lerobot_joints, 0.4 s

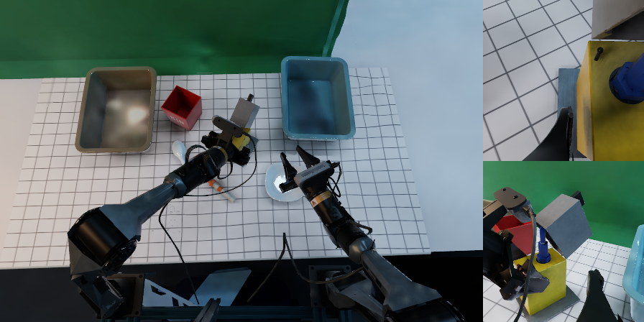R joints 10 75 -17 -17 -46 11, 327 -178 190, 90 42 -14, 42 -91 0, 39. L joints -41 112 -77 29 19 -36, 404 -27 90, 59 -32 -74, -49 -87 -1, 75. Camera 73 -32 878, 33 -2 -94, -3 -100 1
{"right_j1.pos": 9.7, "right_j2.pos": 74.8, "right_j3.pos": -17.3, "right_j4.pos": -17.1, "right_j5.pos": -45.9, "right_j6.pos": 11.0, "right_grip.pos": 39, "left_j1.pos": -41.5, "left_j2.pos": 111.9, "left_j3.pos": -77.0, "left_j4.pos": 29.0, "left_j5.pos": 19.4, "left_j6.pos": -36.5, "left_grip.pos": 75}

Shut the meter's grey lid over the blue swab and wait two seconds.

{"right_j1.pos": 9.7, "right_j2.pos": 74.8, "right_j3.pos": -17.3, "right_j4.pos": -17.1, "right_j5.pos": -45.9, "right_j6.pos": 11.0, "right_grip.pos": 41, "left_j1.pos": -41.5, "left_j2.pos": 112.0, "left_j3.pos": -76.7, "left_j4.pos": 29.1, "left_j5.pos": 18.9, "left_j6.pos": -36.7, "left_grip.pos": 75}
